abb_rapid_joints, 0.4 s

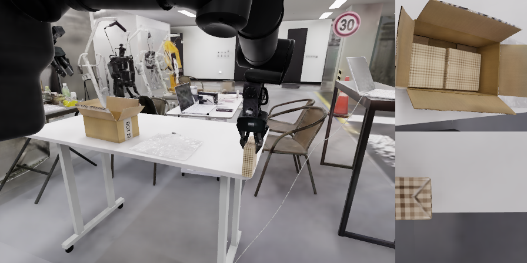R joints -46 -83 60 -92 -92 57 -7, 389 -503 84, 26 2 -97, 6 -100 -1, 26. L joints -57 86 -53 -100 33 13 -76, 419 374 292, 12 -56 -82, -99 -11 -7, 30. Camera -293 -635 355, 86 41 -31, 43 -90 0
T_ROB_R: MoveAbsJ [-46.5,-83.3,59.6,-91.7,-92.2,56.8,-7.0], vmax, fine, tool0;
T_ROB_R: g_MoveTo 26.3;
T_ROB_L: MoveAbsJ [-57.0,86.1,-52.8,-99.9,33.5,12.7,-76.4], vmax, fine, tool0;
T_ROB_L: g_MoveTo 29.5;

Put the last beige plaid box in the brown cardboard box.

T_ROB_R: MoveAbsJ [-48.1,-84.6,58.4,-92.8,-93.7,59.5,-7.7], vmax, fine, tool0;
T_ROB_R: g_MoveTo 23.3;
T_ROB_L: g_MoveTo 30.1;
